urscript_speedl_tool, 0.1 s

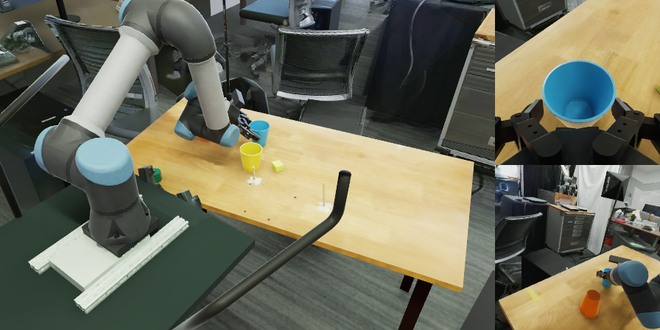R 32 854 1316, 74 66 12, 16 -1 -99, 85. Camera 909, 0 61 79, 100 0 0

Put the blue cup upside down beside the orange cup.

speedl(in_tool([0.000, 0.000, 0.000, 0.03, -0.01, -0.03]), a=5)
rq_move(121)
